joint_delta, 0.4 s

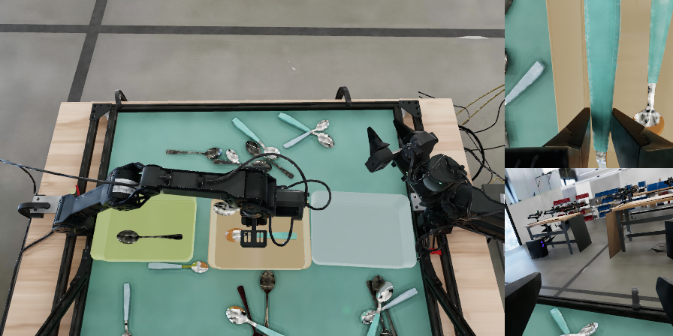R joints -27 7 1 6 38 16, 188 -319 196, 90 43 1, 42 -87 -26, 80. L joints -3 137 128 -81 -13 -2, 15 -2 100, 23 -2 -97, -97 2 -23, 13. Camera -290 -16 1016, 42 2 -91, 0 -100 -2

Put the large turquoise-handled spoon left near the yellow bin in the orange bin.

L502584472614499500487
